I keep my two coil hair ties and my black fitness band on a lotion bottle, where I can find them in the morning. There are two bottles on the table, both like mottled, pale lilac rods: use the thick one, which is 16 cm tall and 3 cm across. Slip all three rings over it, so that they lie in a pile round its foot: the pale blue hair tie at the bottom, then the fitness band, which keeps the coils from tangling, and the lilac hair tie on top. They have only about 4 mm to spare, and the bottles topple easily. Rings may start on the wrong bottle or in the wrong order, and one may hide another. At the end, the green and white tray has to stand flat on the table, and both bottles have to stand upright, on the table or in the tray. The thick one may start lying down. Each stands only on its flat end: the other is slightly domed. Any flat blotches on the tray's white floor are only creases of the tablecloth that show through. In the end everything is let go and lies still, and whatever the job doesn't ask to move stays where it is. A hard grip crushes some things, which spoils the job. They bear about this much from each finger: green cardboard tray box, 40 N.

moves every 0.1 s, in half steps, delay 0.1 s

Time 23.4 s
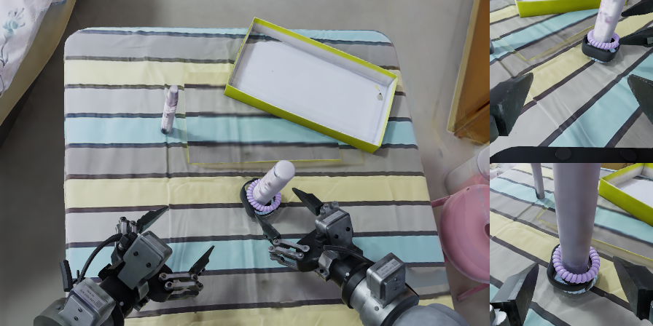C567 R553692308452551571581495559071e653617200 L521690300559545567576495436084e440603185

R529466458
R516482477
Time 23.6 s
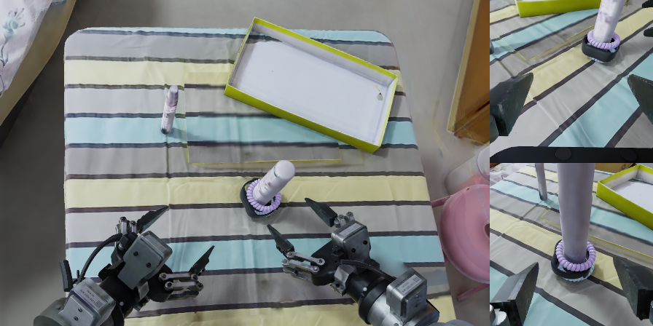C567 R556688304452551571581495559071e656614197 L521690300559545567576495436084e440603185

R506494491
hold
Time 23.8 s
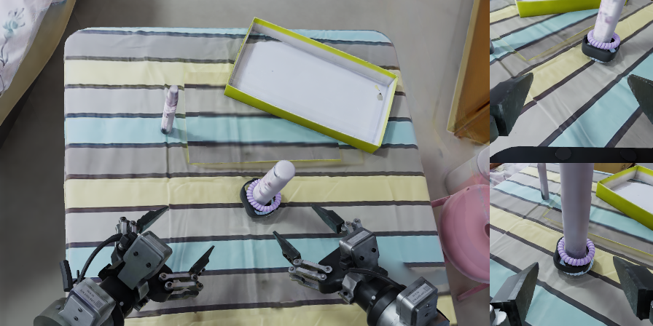C567 R556687303452551571581495559071e658613196 L521690300559545567576495436084e440603185

R504502499
R504502499
